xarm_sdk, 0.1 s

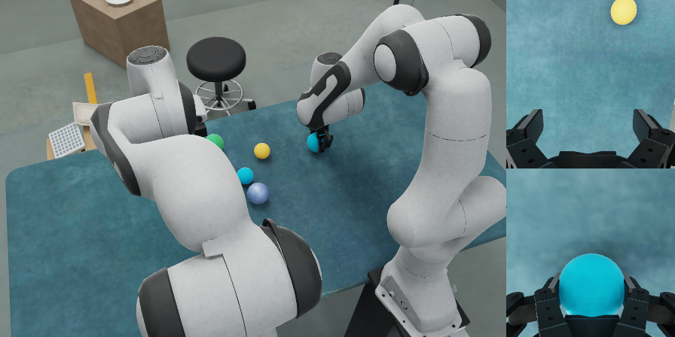R 505 -221 36, 0 1 -100, -100 1 0, 52. L 327 245 309, 0 -2 -100, -100 0 0, 85. Camera -383 308 1180, 59 -21 -78, -34 -94 0
right.set_servo_cartesian([504.7, -220.6, 35.7, 179.8, 0.3, -90.4])
right.set_gripper_position(523)
left.set_servo_cartesian([327.3, 245.2, 308.6, 180.0, -1.1, -90.0])
left.set_gripper_position(849)

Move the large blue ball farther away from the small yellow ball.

right.set_servo_cartesian([506.1, -220.4, 32.8, 180.0, -0.1, -90.4])
right.set_gripper_position(850)
